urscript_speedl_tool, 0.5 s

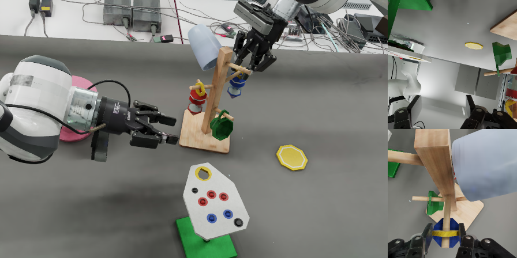R 211 547 699, -33 92 -24, -54 2 84, 38. L 33 561 473, 97 24 4, -10 25 96, 64. Camera 787, 11 75 65, 99 -14 0

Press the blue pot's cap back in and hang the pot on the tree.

speedl(in_tool([0.007, 0.000, 0.017, 0.01, 0.01, 0.01]), a=5) # right
rq_move(255) # right
speedl(in_tool([0.063, -0.035, 0.003, 0.26, 0.02, -0.95]), a=5) # left
rq_move(123) # left
